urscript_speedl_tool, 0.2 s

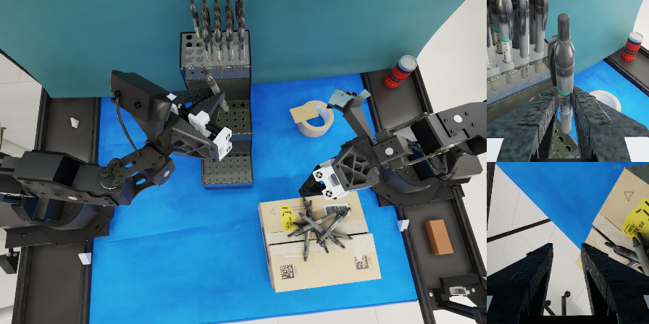R 117 477 94, -66 72 -21, 61 68 40, 21. L -45 385 232, 57 22 79, 82 -13 -55, 8. Camera 779, 0 96 29, 100 0 0

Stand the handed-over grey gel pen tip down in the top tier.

speedl(in_tool([-0.045, 0.046, 0.010, -0.17, -0.10, 0.66]), a=5) # right
rq_move(151) # right
speedl(in_tool([0.020, -0.050, 0.014, 0.06, -0.10, 0.10]), a=5) # left
rq_move(255) # left
